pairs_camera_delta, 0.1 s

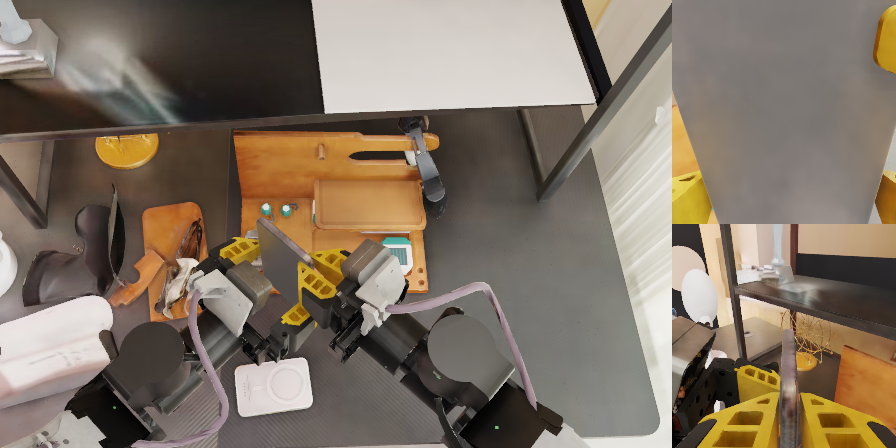R -25 45 659, -74 -61 28, 67 -65 37, 9. L -60 56 726, 68 -62 39, 73 63 -27, 78. Camera 889, 7 -44 -90

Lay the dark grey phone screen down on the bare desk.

R: position x=+0 y=+1 z=+0 rotation rx=+0.4 ry=+0.1 rz=+0.0 grip=+25 | L: position x=-1 y=-1 z=-1 rotation rx=+0.0 ry=+0.0 rz=-0.4 grip=-16
